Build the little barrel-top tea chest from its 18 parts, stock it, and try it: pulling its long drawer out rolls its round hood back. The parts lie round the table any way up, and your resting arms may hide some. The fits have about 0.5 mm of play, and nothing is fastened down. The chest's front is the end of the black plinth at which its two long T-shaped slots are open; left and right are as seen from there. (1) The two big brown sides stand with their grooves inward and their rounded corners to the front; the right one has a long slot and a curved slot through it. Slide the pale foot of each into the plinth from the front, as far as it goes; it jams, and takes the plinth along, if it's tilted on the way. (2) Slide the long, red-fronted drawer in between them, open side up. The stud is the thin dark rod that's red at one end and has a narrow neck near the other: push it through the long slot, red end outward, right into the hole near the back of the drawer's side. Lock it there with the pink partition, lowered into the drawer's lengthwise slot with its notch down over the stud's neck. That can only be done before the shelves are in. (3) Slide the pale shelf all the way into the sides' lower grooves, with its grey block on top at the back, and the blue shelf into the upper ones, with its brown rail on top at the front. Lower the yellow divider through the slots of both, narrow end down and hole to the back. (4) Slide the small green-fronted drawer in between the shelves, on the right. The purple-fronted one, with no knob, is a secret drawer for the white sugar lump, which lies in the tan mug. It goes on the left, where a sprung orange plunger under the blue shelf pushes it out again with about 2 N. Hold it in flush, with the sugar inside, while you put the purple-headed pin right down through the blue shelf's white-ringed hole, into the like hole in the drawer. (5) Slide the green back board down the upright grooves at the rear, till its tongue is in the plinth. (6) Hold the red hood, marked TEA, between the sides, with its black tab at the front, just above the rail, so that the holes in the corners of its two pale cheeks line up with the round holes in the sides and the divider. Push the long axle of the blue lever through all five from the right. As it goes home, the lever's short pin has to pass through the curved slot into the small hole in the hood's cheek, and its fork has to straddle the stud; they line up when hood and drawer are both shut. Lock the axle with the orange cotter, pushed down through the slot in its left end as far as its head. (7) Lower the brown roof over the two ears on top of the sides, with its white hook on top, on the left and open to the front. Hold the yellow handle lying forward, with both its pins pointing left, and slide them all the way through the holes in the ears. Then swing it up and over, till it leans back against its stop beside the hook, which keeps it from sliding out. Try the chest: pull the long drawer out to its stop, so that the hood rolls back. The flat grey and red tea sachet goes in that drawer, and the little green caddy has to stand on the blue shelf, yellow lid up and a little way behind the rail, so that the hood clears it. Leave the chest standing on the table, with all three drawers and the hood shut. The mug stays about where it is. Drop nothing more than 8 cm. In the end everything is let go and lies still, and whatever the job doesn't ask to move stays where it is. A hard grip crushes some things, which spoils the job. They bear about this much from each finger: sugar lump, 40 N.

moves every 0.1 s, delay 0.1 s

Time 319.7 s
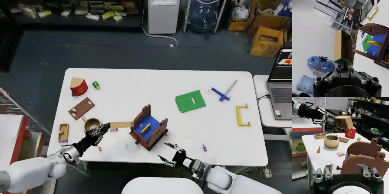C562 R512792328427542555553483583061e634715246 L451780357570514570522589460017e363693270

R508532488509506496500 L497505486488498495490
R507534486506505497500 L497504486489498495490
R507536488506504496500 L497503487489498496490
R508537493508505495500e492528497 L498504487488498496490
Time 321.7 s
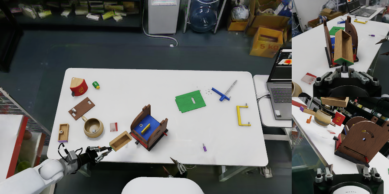C562 R520823323445531578561452562061e626738245 L454800331572555543554495416017e358694251

L512517489482498495490
L513516492483498495490
L514516492482498494490
L514517492482499494490
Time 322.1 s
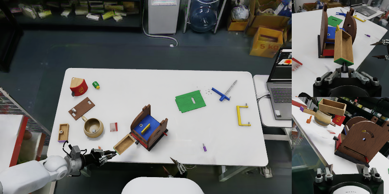C562 R520823323445531578561452562061e626738245 L458805328575558532556471422017e362690265

L514517494483499495490
L515517495483498495490
L515516495484498495490
L513514495487498496490
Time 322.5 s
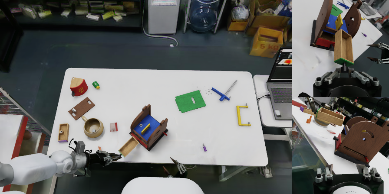C562 R520823323445531578561452563061e626738245 L464812325578559519555448435017e367691278

L510511496489499496490
L506506497494500498490
L505505500496500499490
L507504499494499498490
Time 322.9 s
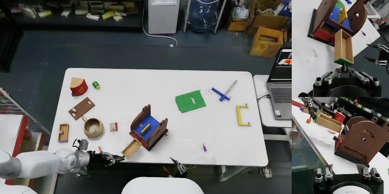C562 R520823323445531578561452562061e626738245 L467816324580558513554437444017e371694285

L507505499494499498490
L506505498495499498490
L507505498494500497490
L507505498494500497490
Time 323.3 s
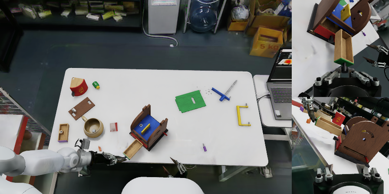C562 R520823323445531578561452562061e626738245 L469817323582557510553432450017e372695288

L504503500497500499490
L502501499
L502499500
L502499500
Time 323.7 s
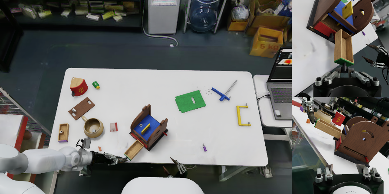C562 R520823323445531578561452562061e626738245 L470818323582556507552429453017e374697290

L502499500
L502499500
hold
hold
hold
L502500499
L505499499
L504499499
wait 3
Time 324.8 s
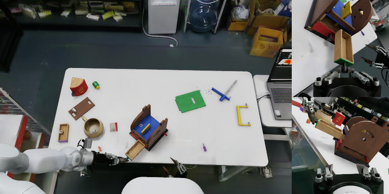C562 R520823323445531578561452562061e626738245 L472818323583556507552429453017e374697291

L501500502
L502500504
L503500504
L503501504
L503501504
L502501504
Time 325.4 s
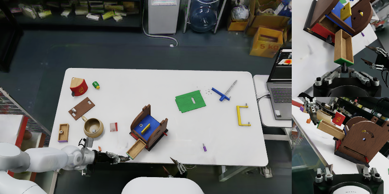C562 R520823323445531578561452563061e626738245 L473818324583556507552429453017e375697292

L502501505
L502501505
L503500504
L503500504
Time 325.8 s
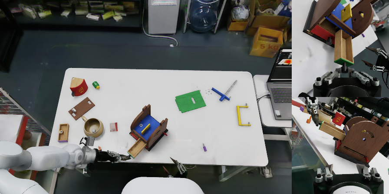C562 R520823323445531578561452563061e626738245 L474818325583556507552429453017e376697293

L502500503
hold
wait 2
L506500507
L512500514
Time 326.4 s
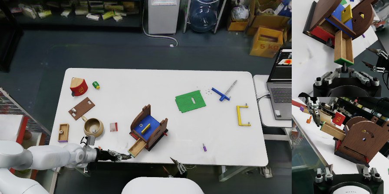C562 R520823323445531578561452563061e626738245 L476818327583556507552429453017e377698295

L515500518
L514500517
L514500517
L514500517
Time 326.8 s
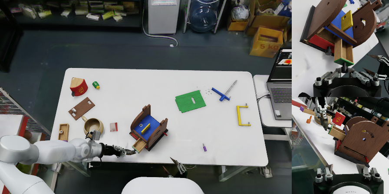C562 R520823323445531578561452563061e626738245 L482818334583556507552429453017e381699299

L514500517
L512500515
L509500511
L507501509e511499510
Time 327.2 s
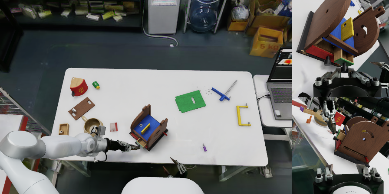C562 R520823323445531578561452563061e626738245 L486818339583556507552429453017e385700303

L506500508e511498510
L504500506
L503500506
L503500505
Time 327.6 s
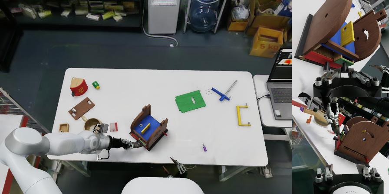C562 R520823323445531578561452563061e626738245 L489818342583556507552429453017e388700306

L503500505
L503500504
L503500504
L502500503
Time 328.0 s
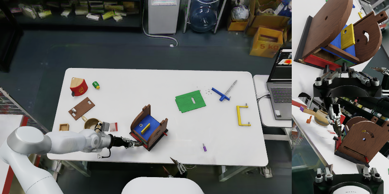C562 R520823323445531578561452563061e626738245 L491818344583556507552429453017e390700307

Le505498504
Le504498503
hold
hold
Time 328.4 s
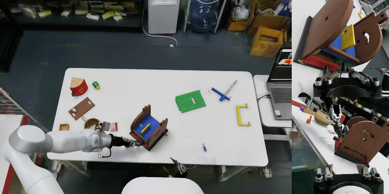C562 R520823323445531578561452563061e626738245 L491818344583556507552429453017e391700308

hold
L500500501500500500514
L500500501500500500508
L500500501500500500505
hold
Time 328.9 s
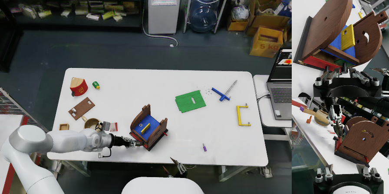C562 R520823323445531578561452563061e626738245 L491818344583556507552429453024e391700308

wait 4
L497499499
L495497499
L493496499
L493496498
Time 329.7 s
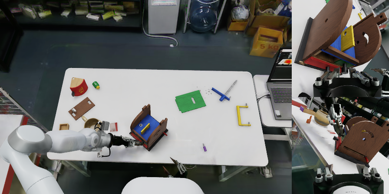C562 R520823323445531578561452563061e626738245 L490817344583556508552429453024e390699307

L488493497
L482489496
L480488497
L480488497
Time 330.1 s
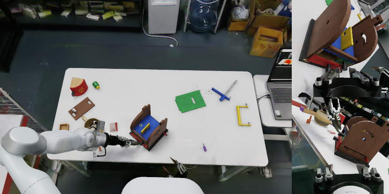C562 R520823323445531578561452563061e626738245 L484814344583556507552429453024e387696304

L489493497
L496498499
L500500497
L500500498
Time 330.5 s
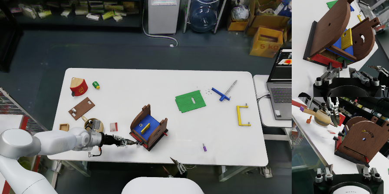C562 R520823323445531578561452563061e626738245 L480811343583556507552429453024e384693302

hold
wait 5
L485502501500497503540
L470504502500494507540
L462504502500493508534
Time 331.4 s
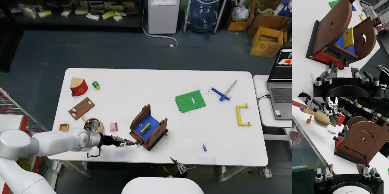C562 R520823323445531578561452563061e626738245 L474813344579560511558432455054e382692299

L479500501500497504515
L479501502500497505505
L471502503501495507500
L464502503501493508500e484492477
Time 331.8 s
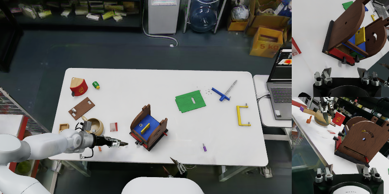C562 R520823323445531578561452563061e626738245 L463813345573567516566438459068e377688294

L479501500500496505500
L480500501500496504500
L471502502500494507500
L463504503500493508500
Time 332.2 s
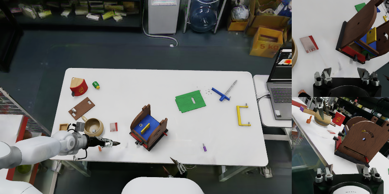C562 R520823323445531578561452563061e626738245 L451815346564573522575445464068e373686287

L480501502500497504500
L479501502500496505500
L469502503500494508500
L464503502500493508500
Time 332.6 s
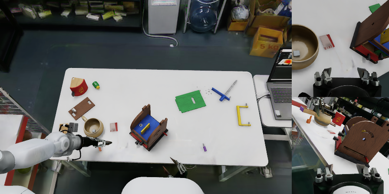C562 R520823323445531578561452563061e626738245 L442816347557578525581451469068e370684282

L480501502500496504500e493501487
L479501502500497505500e493502486
L471501504501495507500
L465501504501493508500
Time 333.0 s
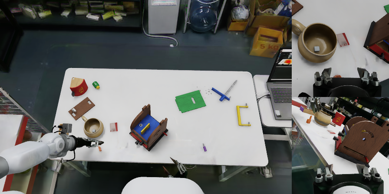C562 R520823323445531578561452563061e626738245 L429817348546584530588460476068e367683276

L479501501500496504500
L480501502500496504500
L469503503500495507500
L463503503500493508500
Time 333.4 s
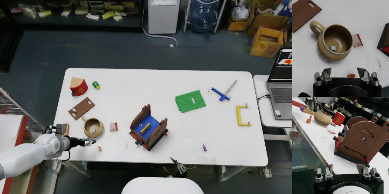C562 R520823323445531578561452563061e626738245 L418818348536587532593468482068e365683271

L477501503500496505500
L479501502500496505500
L469503503501494507500
L464503503501493508500
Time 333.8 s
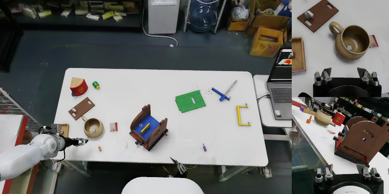C562 R520823323445531578561452563061e626738245 L408819350527590535596476488068e364683269

L477502502500496505500
L478501503500496505500
L468503503500495507500
L466503503500494508500
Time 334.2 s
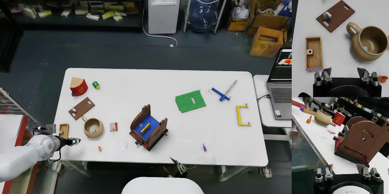C562 R520823323445531578561452563061e626738245 L395820351515592537599486495068e363683267

L477502502500496505500
L483501502500497503500e498503496
L480501502500496504500e498504496
L482501502501496504500
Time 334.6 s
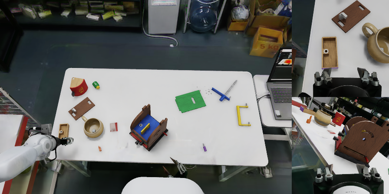C562 R520823323445531578561452563061e626738245 L386821351506593537600493501068e362684266

L487501502500498503500
L489501501500498503500
L490501501500498502500
L493501501500499501500
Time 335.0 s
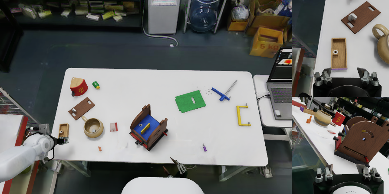C562 R520823323445531578561452563061e626738245 L381821352501593538600497504068e362684265

L492501501500499502500
L492501500500498502500
L492501500
L495501501
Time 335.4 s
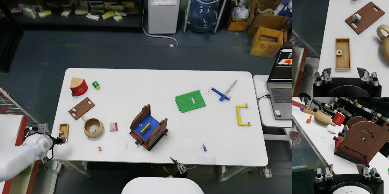C562 R520823323445531578561452563061e626738245 L379821352499592538600499506068e362684265

L497501500
hold
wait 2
L500510503
L500517506
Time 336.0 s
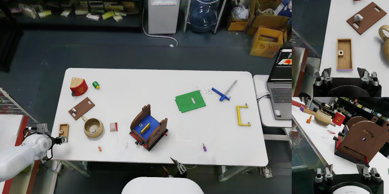C562 R520823323445531578561452563061e626738245 L378823353499592538600499507068e363684267

L500518505499500501500
L499515505
L500512504
L500507503
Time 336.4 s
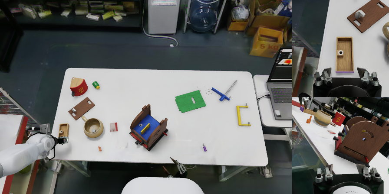C562 R520823323445531578561452563061e626738245 L378829354498593537600500507068e366685274

L501505503
L501505504
L500505503
L500505503
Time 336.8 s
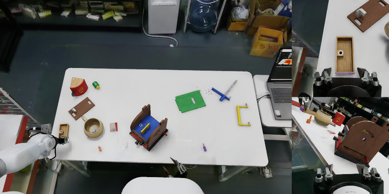C562 R520823323445531578561452563061e626738245 L378831355498593537600500507068e367686277

L500506504
L501505504
L501503502
L501500502
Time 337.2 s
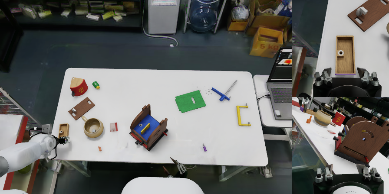C562 R520823323445531578561452563061e626738245 L378833356498593537600500507068e368687279

L501499502500501500460
L501499502500501500460
L500499502500500501460
L500500501500500501460
